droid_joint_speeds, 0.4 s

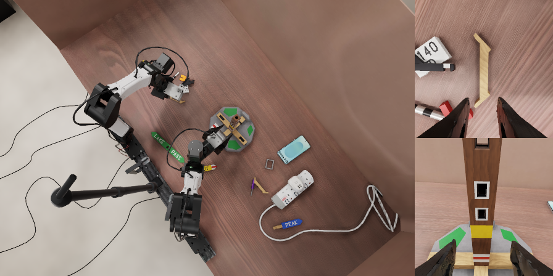R joints 49 102 38 45 41 11, 370 -1 137, 97 10 -24, 10 -99 0, 48. L joints 17 91 54 -49 15 79, 274 294 59, 13 -23 -97, -87 -49 0, 26. Camera 181 -132 1406, 8 12 -99, 81 -58 0

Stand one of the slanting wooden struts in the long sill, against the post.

[0.00, 0.00, 0.00, 0.00, 0.00, 0.00, 0.51, -0.01, 0.05, -0.07, 0.12, 0.00, -0.01, 0.73]
